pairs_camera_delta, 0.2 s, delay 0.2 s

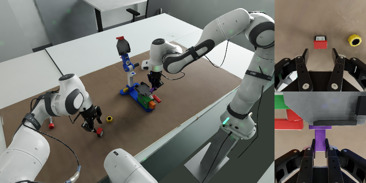R 116 -24 1133, 1 70 71, -59 -57 57, 20. L -218 194 926, 24 75 62, 35 -66 67, 58. Camera 868, 0 -71 -70

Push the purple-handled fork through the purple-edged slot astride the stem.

R: position x=-14 y=+9 z=-7 rotation rx=-0.3 ry=-0.1 rz=-0.1 grip=-20 | L: grip=+1
